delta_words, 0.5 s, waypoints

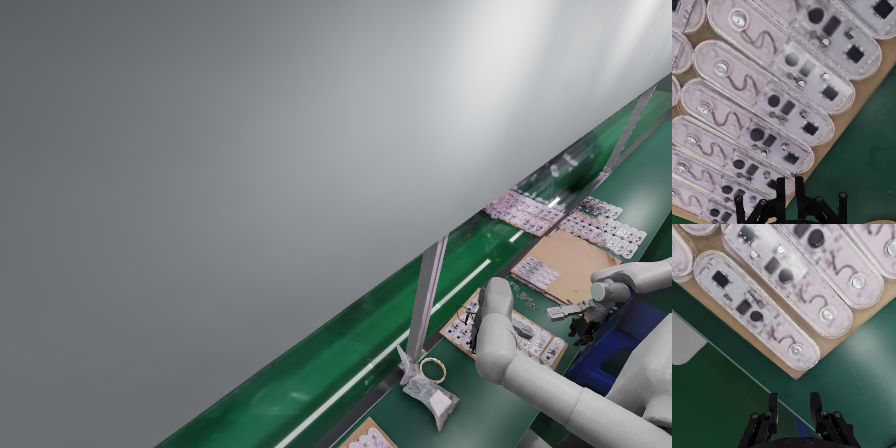R 864 1089 709, 0 100 0, 3 0 100, 31. L 489 1097 690, 1 100 2, -26 2 -97, 9. Camera 1139, 0 62 78, 100 0 0

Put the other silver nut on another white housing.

R right 0 tipaway 0 open 1 L left 1 down 6 near 4 tipnear 1 cw 2 tipleft 1 open 1
